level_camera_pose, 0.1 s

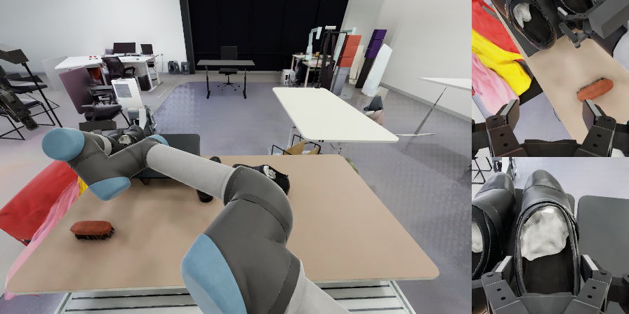R -418 398 586, -11 60 80, 99 -3 16, 69. L -545 215 448, 1 99 15, 87 6 -49, 66. Camera 573, 1 59 81, 100 -1 0
R395599397489560580599497516069 L364554362501599515587506451066

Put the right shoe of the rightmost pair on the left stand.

R395604397489560580599497516029
